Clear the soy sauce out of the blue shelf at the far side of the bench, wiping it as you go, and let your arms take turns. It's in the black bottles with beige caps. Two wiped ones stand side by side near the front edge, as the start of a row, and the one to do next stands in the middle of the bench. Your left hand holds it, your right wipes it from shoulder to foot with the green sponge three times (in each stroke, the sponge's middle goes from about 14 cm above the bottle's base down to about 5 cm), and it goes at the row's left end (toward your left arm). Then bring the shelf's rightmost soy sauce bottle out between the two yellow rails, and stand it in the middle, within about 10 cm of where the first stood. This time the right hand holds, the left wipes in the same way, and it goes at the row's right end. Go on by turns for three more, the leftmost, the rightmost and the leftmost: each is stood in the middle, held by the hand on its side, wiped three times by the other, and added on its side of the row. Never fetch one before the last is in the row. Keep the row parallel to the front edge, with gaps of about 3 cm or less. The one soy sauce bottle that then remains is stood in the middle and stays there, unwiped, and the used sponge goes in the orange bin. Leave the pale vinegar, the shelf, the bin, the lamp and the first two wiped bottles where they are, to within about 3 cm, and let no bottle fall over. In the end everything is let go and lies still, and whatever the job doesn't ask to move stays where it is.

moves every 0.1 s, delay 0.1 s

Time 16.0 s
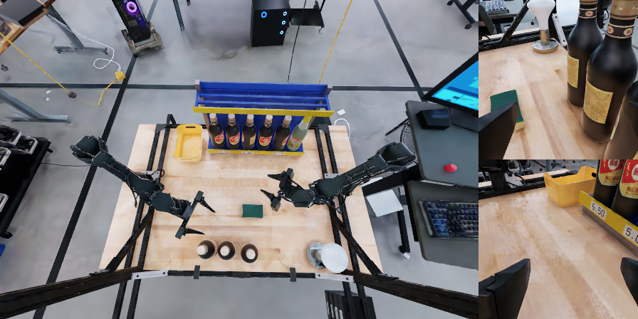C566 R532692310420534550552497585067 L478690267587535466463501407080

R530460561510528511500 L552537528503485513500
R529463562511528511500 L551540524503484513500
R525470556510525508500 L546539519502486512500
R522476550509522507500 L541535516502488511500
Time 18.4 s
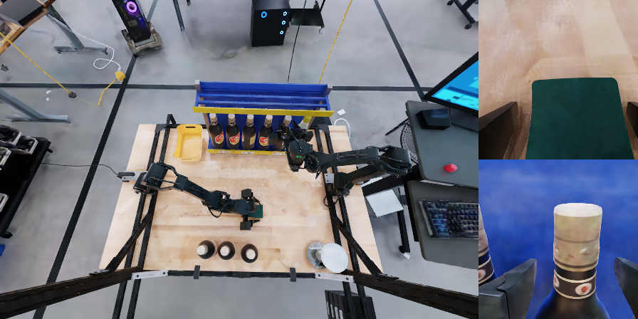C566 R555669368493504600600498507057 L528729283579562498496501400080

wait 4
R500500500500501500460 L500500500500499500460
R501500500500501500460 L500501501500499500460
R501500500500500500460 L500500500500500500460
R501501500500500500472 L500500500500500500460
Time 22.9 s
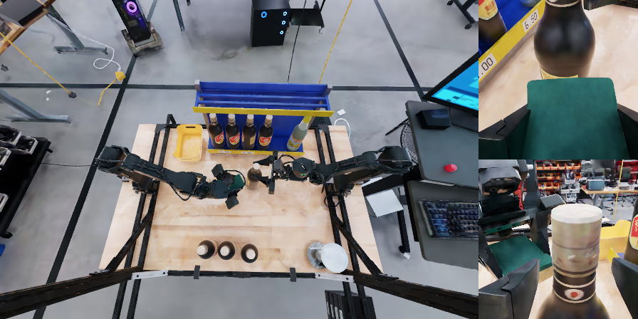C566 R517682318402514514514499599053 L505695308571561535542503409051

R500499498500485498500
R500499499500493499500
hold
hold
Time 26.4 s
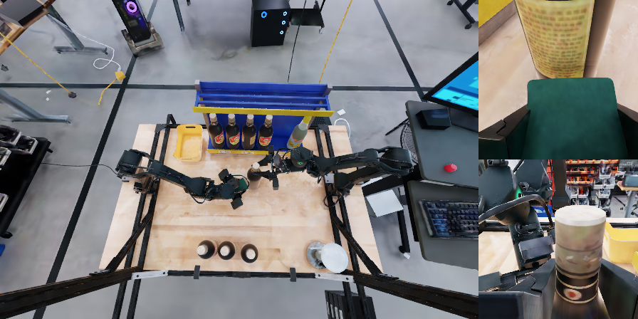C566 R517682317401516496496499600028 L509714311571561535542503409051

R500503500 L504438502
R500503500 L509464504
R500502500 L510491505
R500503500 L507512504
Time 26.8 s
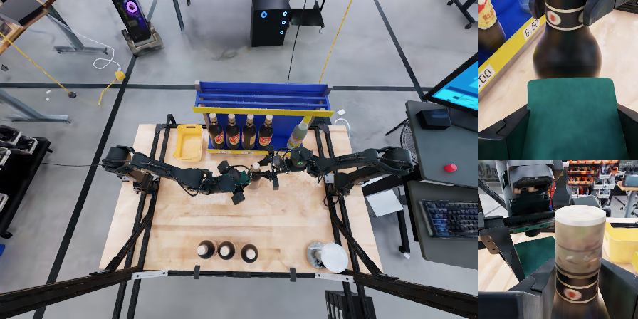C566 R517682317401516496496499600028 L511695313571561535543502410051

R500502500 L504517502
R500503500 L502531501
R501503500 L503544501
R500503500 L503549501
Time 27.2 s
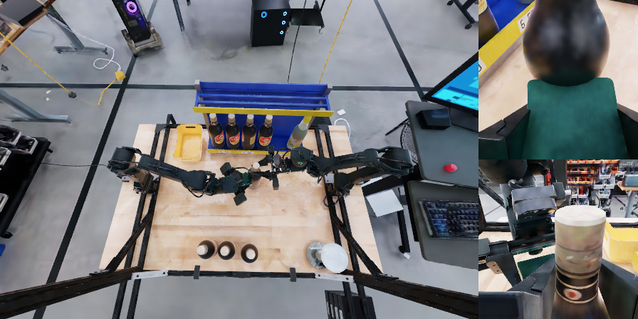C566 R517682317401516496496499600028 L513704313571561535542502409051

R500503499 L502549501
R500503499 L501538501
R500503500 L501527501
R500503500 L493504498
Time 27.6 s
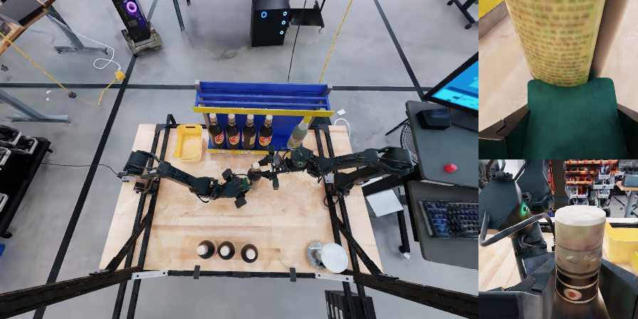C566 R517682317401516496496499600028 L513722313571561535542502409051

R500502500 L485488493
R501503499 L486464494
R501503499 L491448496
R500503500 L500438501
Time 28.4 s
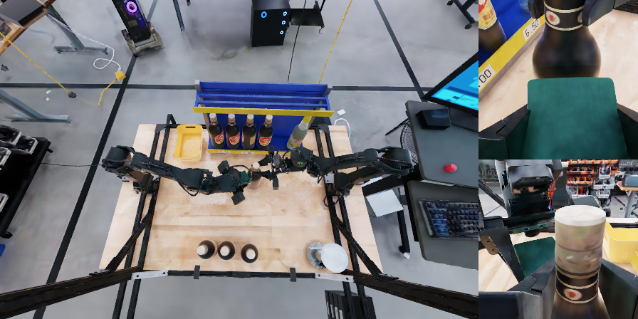C566 R517682317401516496496499600028 L511695313571561535543502410051

R500503500 L504517502
R500502500 L502531501
R500502500 L503543501
R501503500 L502550502
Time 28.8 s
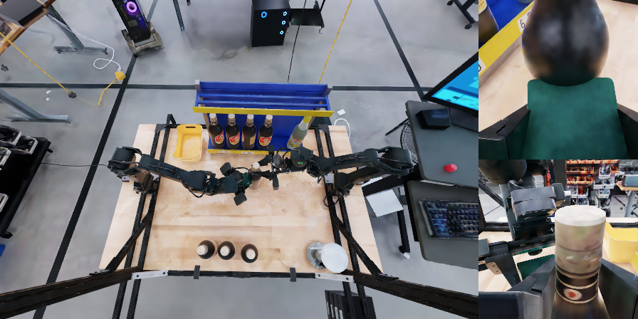C566 R517682317401516496496499600028 L513704313571561535542502409051

R500503499 L502549502
R500503500 L502538501
R500503499 L501526501
R500503499 L501512501
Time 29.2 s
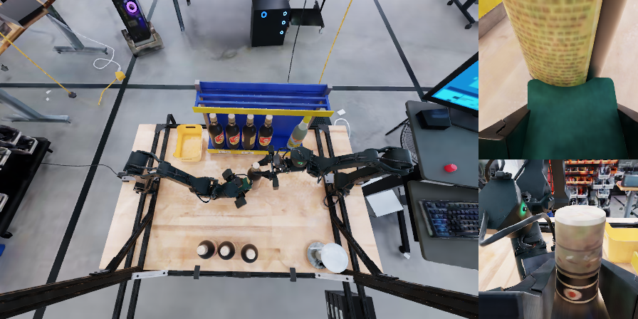C566 R517682317401516496496499600028 L513722313571561535542502409051

R500503499 L501504501
R500503499
R500503500
R500503500
R500502499
R500502499
R500503499
R501503500
R502490494 L490499492500501499490
R503478488 L480498485500503499490
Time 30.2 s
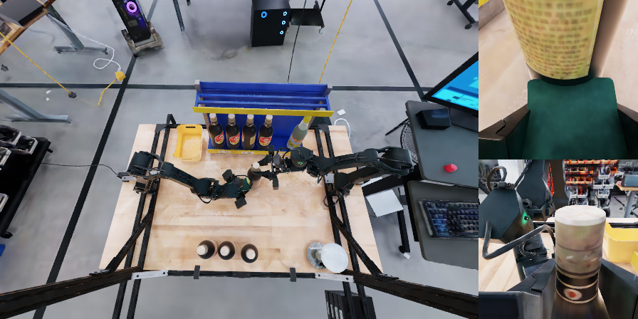C566 R517682317401516496496499600028 L512724313571561535542503409051

R505472472500495500490 L486499470500511500490
R507467460500490503490 L496500460500517500490
R511476446500485504490 L504500455500521500490
R513486437500482503490 L505501454500523500490
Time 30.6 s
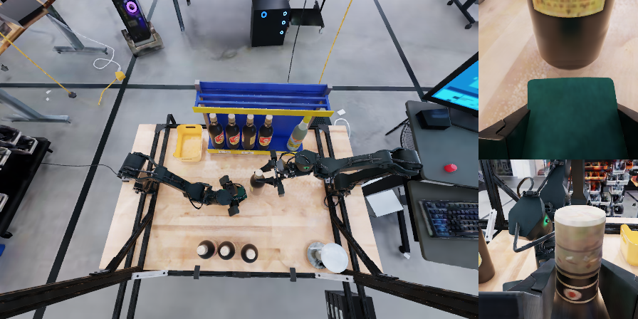C566 R520675304403519487487500599028 L508723301576561522527502404051

R515491434500481503490 L507503457500522500490
R514491435499481503490 L506505459500521500490
R514492436499481503490 L504512473500513500490
R514493435499481503490 L502517487500506500490
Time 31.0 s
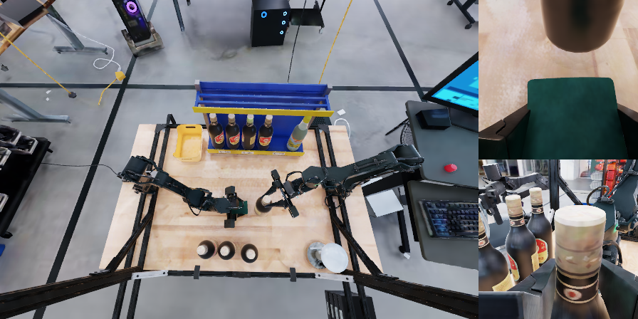C566 R525673278409518462461500592028 L510726284579561499498502400051

R514494434499480503490 L501511497
R514496435498481503490 L500504500
R511497442498483503490
R509499449498485502490
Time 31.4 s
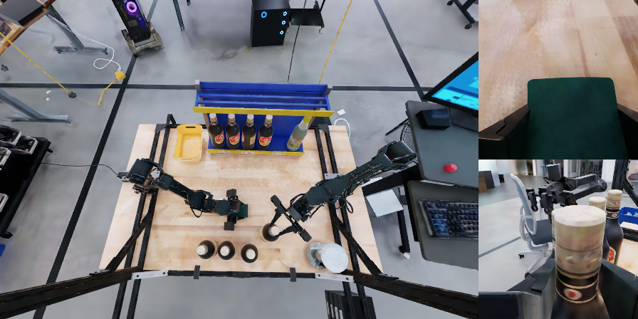C566 R531674252422516439438500578028 L510729282579561497495502400051

R500505465499491502490
R494511476499496502490
R493514489
R496513495500500501490
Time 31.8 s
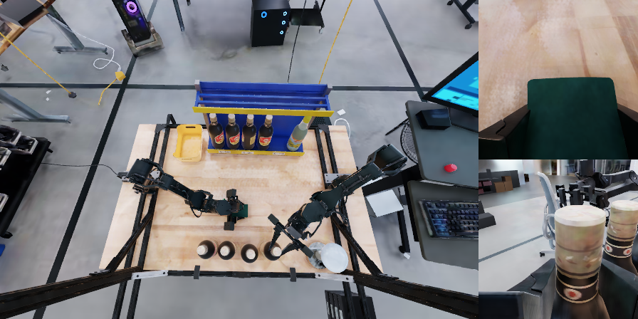C566 R531679238430516430429500571028 L510729282579561497495502400051

R498512499
R499510499500499500490
R500507500
R500504501
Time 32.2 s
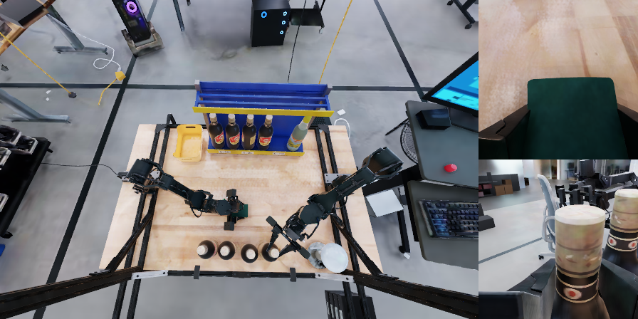C566 R530682238430513430429500571028 L510729282579561497495502400051

R500505500
R500505500
R500505500
R500504501
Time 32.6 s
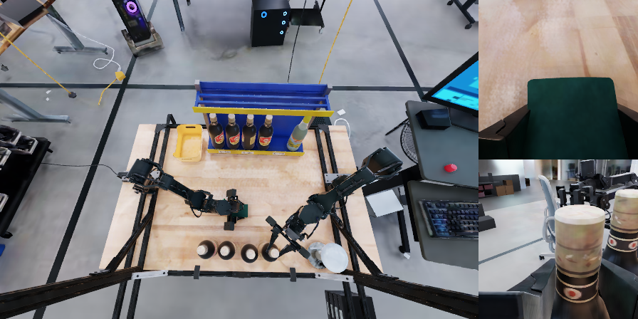C566 R530682238430513430429500570028 L510729282579561497495502400051

R500505501
R501504500
R500505501
R500505501
R500505501
R500505501
R500505501
R500505501
R501505500
R501504500
R500503500
R501501501501500500540 L500499499500500500518
R502498502501500500540 L499498500500500500518
R511498512501500499540 L493487501500500500516
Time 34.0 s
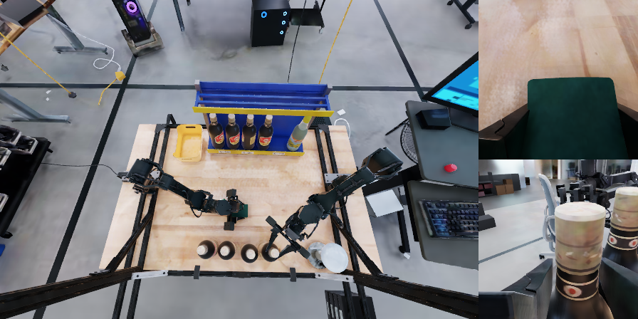C566 R530683238430514430429500570042 L510729282579561497495502400059

R520495521500500500527 L488476501
R525500531501502499513 L480465512500494497500
R525503536501504499505 L476459521500488494500
R504517539504513495500 L474455534500481491500
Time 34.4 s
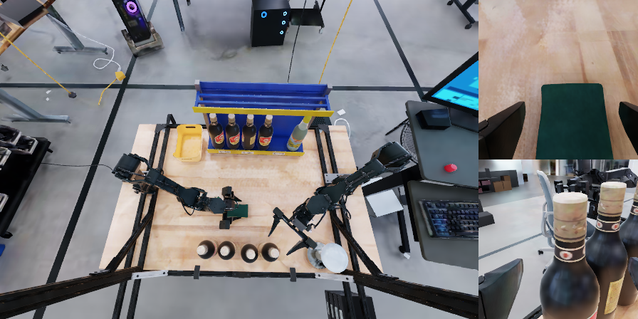C566 R538682247429516431431500572078 L505718285581559500499502400068

R482529538507521491500 L473455543501477489500
R467536538508527488500 L472456548503475488500
R462540538508528486500 L472457548504475488500
R460540538507529485500 L473459549505475488500
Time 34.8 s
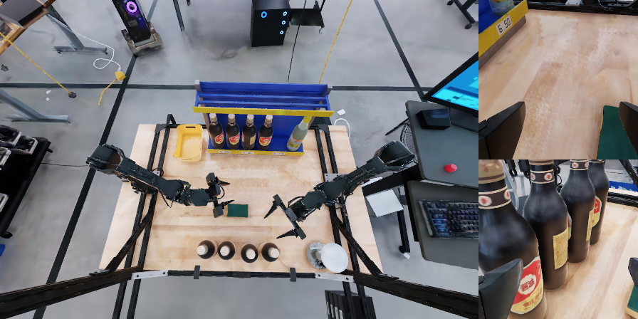C566 R531694262416532456454499589079 L495699302585545528530503405068

R460541538506529485500 L473461551506474489500
R464536534503526486500 L473463554507474489500
R469532530501523487500 L473465555508474490500
R477523522501517491500 L474469556509474491500
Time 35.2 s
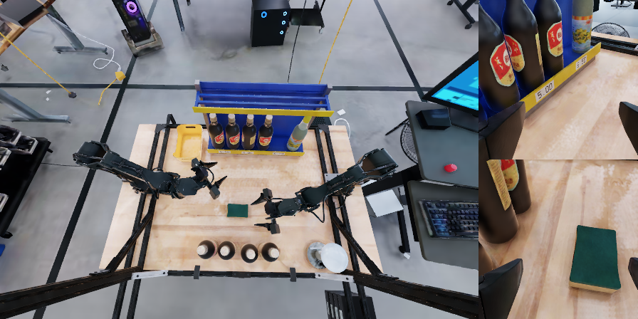C566 R517710277415552492490498599079 L485683323575528560562503421068

R484516515500512494500 L474471556510475492500
R492507506500506497500 L478477549508478493500
R497502502 L482482542507482494500
L487487530506487496500
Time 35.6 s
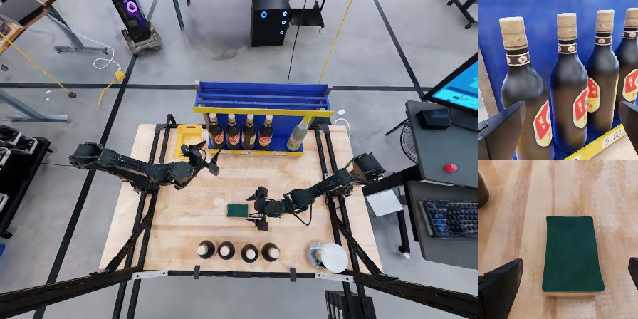C566 R512716282419558504504498600079 L476672344554511583584503445068

L491492522504490498500
L496497510502495500500
L499499504
hold
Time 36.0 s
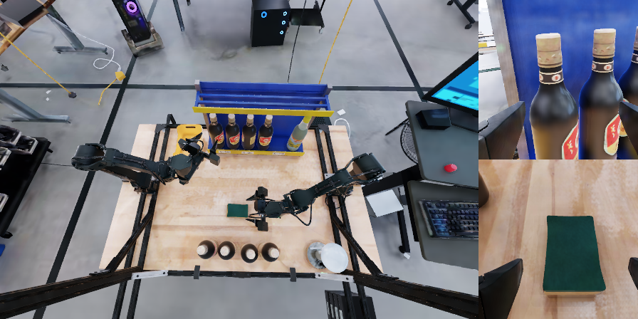C566 R512716282419559504504498600079 L473669351545506589589503455068

hold
hold
R489506502 L501499511500495500488
R477513504500501500500 L502498522500490500488
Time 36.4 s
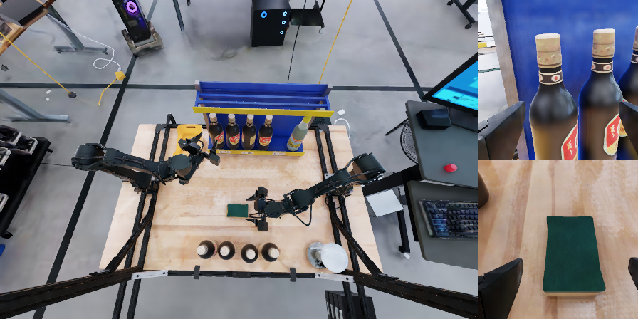C566 R511716282419558505505498600079 L474669352544506590590503456066

R471517504500502500500 L504498531500487500493
R470519503 L505499533500488500500
R473518502 L505499532500491500500
R477516502 L506499530500494500500
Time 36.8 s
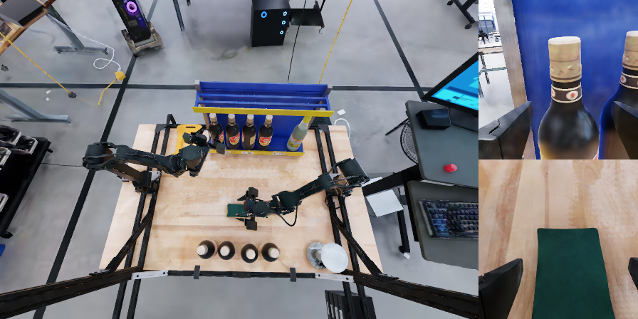C566 R500723284419559506507498600079 L475669364529506596596504471057

R482514500 L506500524
R484512501 L505500518
R491506500 L502500509
R497502499 L500499503
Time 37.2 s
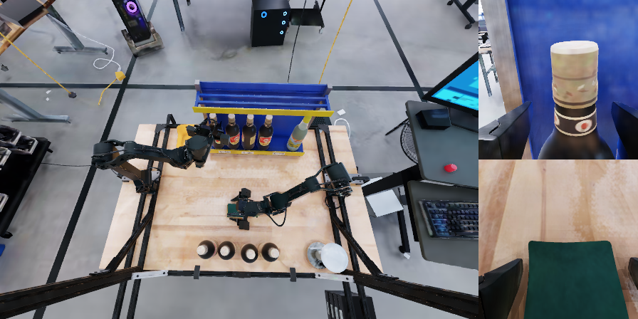C566 R493729284419559506506498600079 L477669373525506597597504474057

L501499500
hold
hold
R500500500500501500460 L499500500500500500460
R500500500500501501460 L499500500500500500460
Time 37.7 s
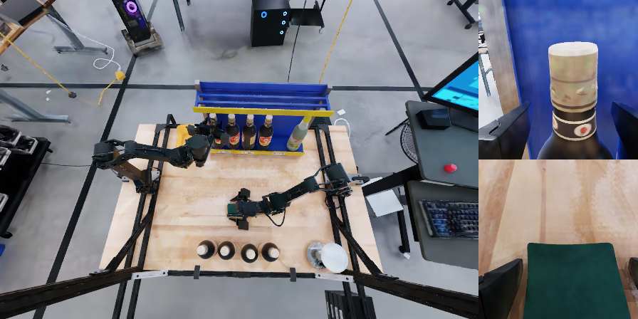C566 R492729284419559506506498600073 L478669373526506596597504474051

R500499500500500501460 L499500500500500500460
R500500500500500500460 L499501500500499500472
R506489501500501499460 L499488500500499499472
R512476502500502500460 L499476501500500500472
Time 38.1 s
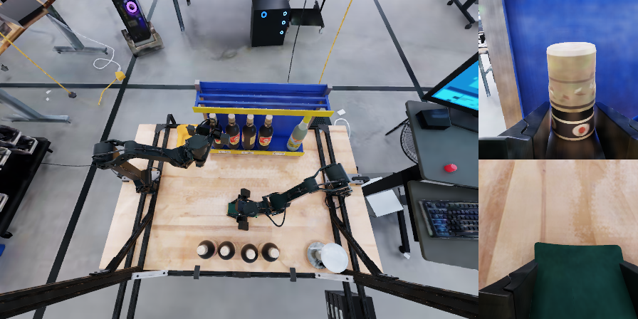C566 R493728284419558507507498600051 L478669373526506596597504474029

R528473509500505500490 L500468497
R540477516500509500490 L500464494500502498490
R548480521500512500490 L502475477500507498490
R550479523500513500490 L502487463500512498490
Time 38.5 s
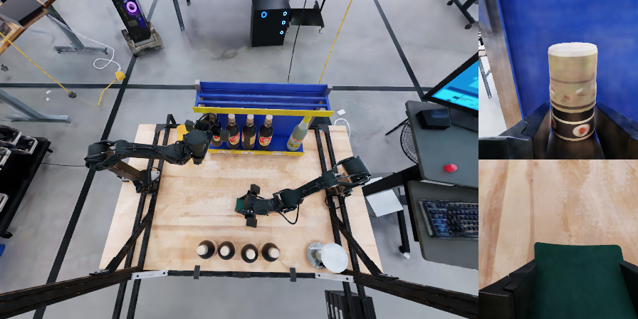C566 R505718288420558514515498599051 L478660371528507596596506472029

R546474527500515500490 L505495450500516498490
R540468530500517500490 L507496444500518498490
R527465531500517500490 L519502446501520498490
R517464530500516500490 L530507450501521498490
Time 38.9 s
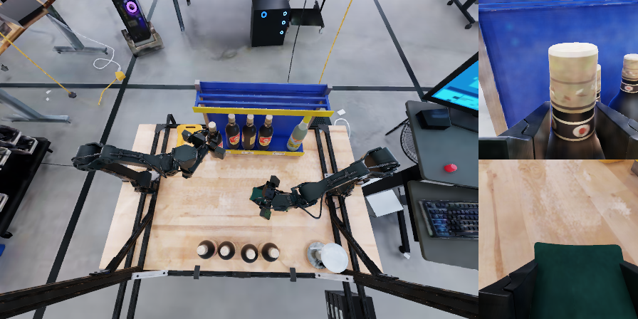C566 R521707299424558530536498593051 L481659351548507587587505451029

R507471523500512500490 L540511457500521498490
R503478516500509500490 L545512459500521498490
R501490508500504500490 L547512461500521498490
R500496503 L546512461501521497490
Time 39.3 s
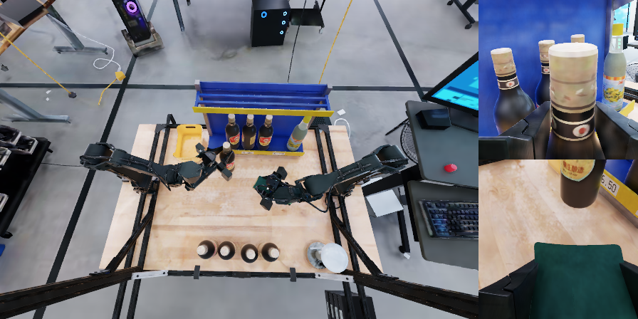C566 R524696307430558541550498587051 L497666332572507569569505428029

L540513466500518497490
L533515472500515498490
L519517484500508498490
L509520493500504498490
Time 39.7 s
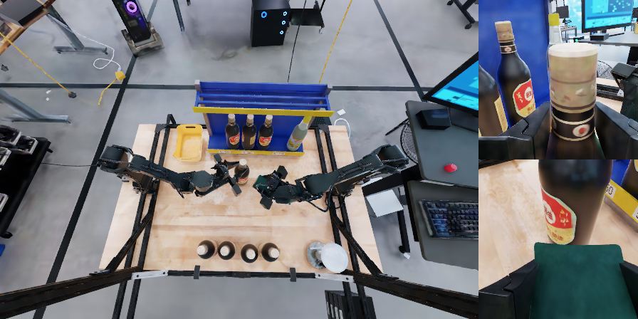C566 R524695307430558542550498586051 L511675319586508550550505414029

L503518499
L501516500499500499490
L500512500
L500513500498500500490
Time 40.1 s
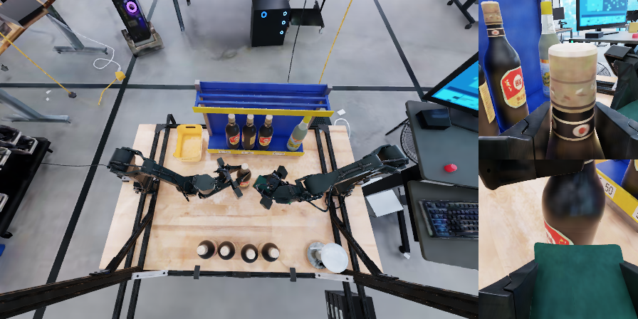C566 R524696307430558542550498587051 L512682319587506550549503413029

L500510499
L500507499
L500507499
L500507499
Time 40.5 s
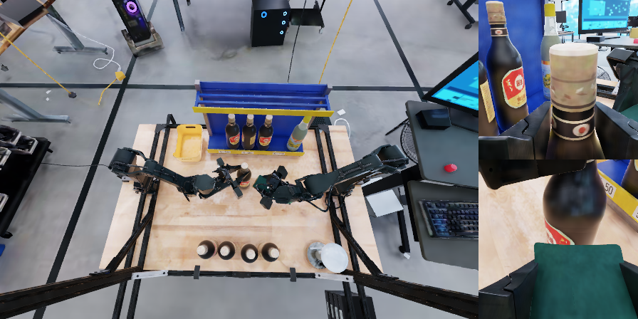C566 R524696307430558542550498587051 L512682319586504550550501413028

L499506499
L499506499
L500507499
L500506498
L500502499500505503527
L500498498500509504527
L500499498499511504523
L500497499499510501505
L501500499499519503500
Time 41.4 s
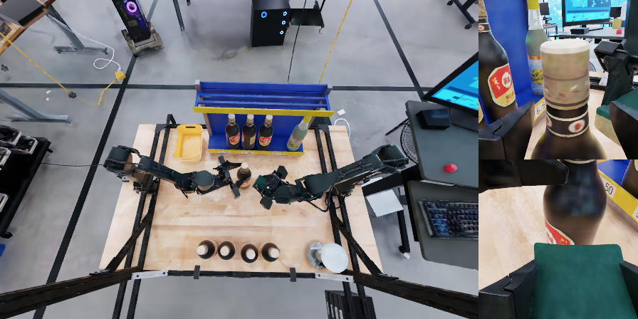C566 R524696307430558542550498587051 L513682318591510539539503408054

L501500498499529505500
L501499497499531506500
L500500497499528506500
L500499499500520504500
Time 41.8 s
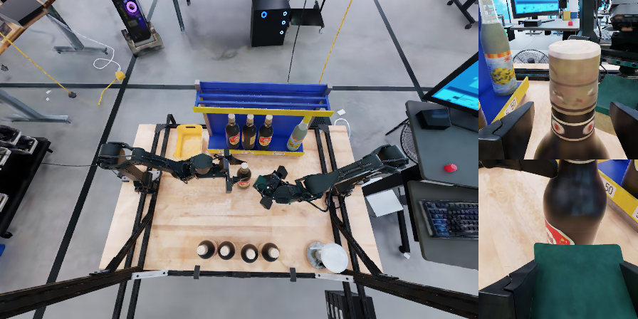C566 R524696307430558542550498587051 L513683318598517504504500400054

L500499499500515502500
L500499498500507501500
hold
hold
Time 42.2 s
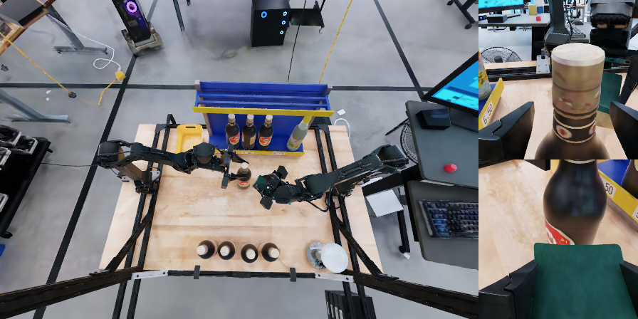C566 R524696307430558542550498587051 L513682317597520487487499401054

hold
hold
hold
R494500505 L500500501500500500460
